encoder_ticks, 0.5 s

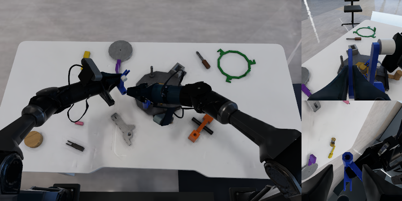R joints 37 100 -64 -91 -29 -47, 312 66 201, 28 84 -46, -35 53 77, 42. L joints -4 90 -44 80 -48 -51, 362 120 198, 53 -77 -36, -82 -57 0, 6. Camera 2 1 852, 40 2 -92, 2 -100 -1
2469,3190,1320,1011,1715,1516,42,1997,3077,1542,2956,1498,1462,6

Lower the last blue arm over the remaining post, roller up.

2498,3249,1281,1059,1733,1476,42,1997,3077,1542,2955,1498,1462,0
